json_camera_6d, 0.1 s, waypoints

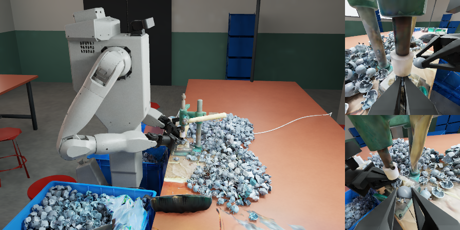R 34 153 1912, 72 7 69, 60 44 -67, 35. L 57 147 1979, 52 45 -73, -85 18 -49, 4. Camera 899, 0 -94 -34
{"right": {"position": [0.034, 0.153, 1.912], "rotation": [0.348, -0.897, -0.273, 0.598, 0.437, -0.672], "gripper": 0.035}, "left": {"position": [0.057, 0.147, 1.979], "rotation": [0.093, -0.873, -0.478, -0.851, 0.180, -0.493], "gripper": 0.004}}

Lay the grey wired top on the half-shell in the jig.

{"right": {"position": [0.034, 0.153, 1.912], "rotation": [0.344, -0.901, -0.266, 0.605, 0.429, -0.671], "gripper": 0.028}, "left": {"position": [0.058, 0.149, 1.981], "rotation": [0.097, -0.869, -0.486, -0.851, 0.181, -0.494], "gripper": 0.015}}
